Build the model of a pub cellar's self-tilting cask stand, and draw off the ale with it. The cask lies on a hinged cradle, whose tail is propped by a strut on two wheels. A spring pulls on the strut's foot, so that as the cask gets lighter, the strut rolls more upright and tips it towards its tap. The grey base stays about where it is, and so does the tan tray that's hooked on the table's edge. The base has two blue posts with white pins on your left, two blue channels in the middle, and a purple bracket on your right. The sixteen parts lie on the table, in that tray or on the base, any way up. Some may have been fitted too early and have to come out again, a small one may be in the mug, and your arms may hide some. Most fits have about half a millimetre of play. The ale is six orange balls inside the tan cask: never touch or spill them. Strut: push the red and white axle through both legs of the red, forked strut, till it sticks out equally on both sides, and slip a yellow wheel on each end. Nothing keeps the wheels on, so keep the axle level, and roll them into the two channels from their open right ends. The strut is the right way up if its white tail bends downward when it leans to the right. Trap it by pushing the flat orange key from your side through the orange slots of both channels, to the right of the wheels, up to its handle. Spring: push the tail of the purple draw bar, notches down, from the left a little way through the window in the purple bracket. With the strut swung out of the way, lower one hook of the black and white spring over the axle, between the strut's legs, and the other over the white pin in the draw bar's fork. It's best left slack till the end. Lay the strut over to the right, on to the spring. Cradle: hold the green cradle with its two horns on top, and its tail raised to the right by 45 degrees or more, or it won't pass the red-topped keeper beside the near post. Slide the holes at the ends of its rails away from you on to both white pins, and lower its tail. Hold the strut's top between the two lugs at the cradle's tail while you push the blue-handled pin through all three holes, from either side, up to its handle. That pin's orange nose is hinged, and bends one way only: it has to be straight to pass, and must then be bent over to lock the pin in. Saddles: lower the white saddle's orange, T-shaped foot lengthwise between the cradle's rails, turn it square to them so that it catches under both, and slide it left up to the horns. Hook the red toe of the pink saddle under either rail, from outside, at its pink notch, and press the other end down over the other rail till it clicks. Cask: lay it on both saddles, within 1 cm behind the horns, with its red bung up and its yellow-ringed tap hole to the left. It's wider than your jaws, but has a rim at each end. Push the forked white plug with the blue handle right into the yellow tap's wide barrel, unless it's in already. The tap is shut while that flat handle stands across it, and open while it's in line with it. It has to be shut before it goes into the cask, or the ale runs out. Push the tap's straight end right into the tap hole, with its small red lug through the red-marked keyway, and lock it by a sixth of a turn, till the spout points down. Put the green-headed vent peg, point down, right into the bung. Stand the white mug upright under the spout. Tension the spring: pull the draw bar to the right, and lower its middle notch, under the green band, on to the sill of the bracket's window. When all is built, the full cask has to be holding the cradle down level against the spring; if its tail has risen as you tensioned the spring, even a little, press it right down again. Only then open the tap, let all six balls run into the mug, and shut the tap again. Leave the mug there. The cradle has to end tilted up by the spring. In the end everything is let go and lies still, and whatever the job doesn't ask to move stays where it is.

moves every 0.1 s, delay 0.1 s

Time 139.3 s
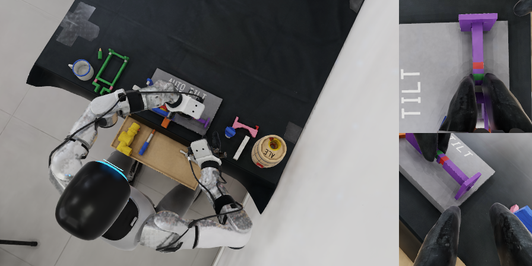C579 R512793308501545589589460519028e528741237 L498795323543588479456500410010e440739313

hold
hold
L504500498
L507501496
L505501498
L504500498
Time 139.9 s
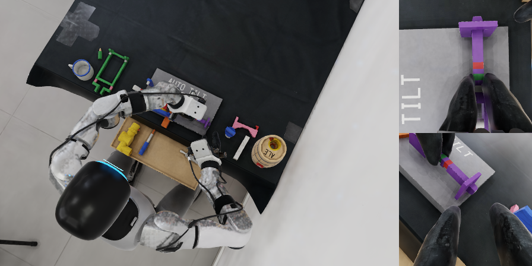C579 R512793308501545589589460519028e528741237 L500795322543588479456500410010e442739312

L504500498
L505500498
L504500498
L503501499499500498492
L504502499498500496492
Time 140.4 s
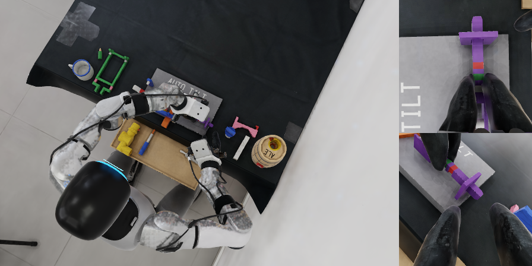C579 R512793308501545589590460519028e528741237 L502795321543588479456500410010e443739311

L505503498498500494492
L504503498498500495492
L502502499
hold
hold
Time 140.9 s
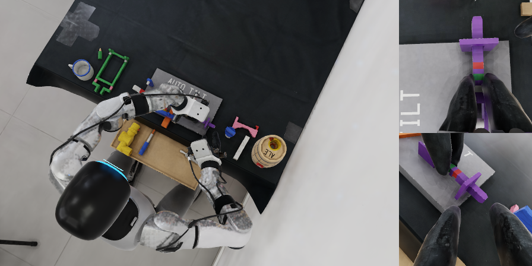C579 R512793308501545589590460519028e528741237 L503796320548585477455501411010e443740310

hold
hold
hold
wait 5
L499501500500499501514
L499501500500499501512
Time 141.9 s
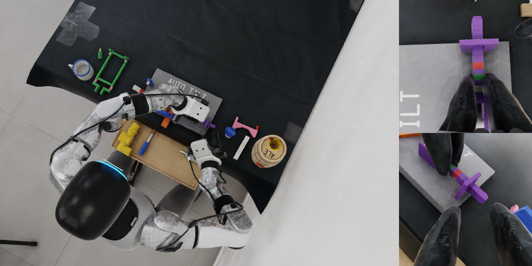C579 R512793308501545589590460519028e528741237 L503796320548584477456501410011e443740310

L499500500500500501509
L501498498
L501498499
L501498499
L501498500
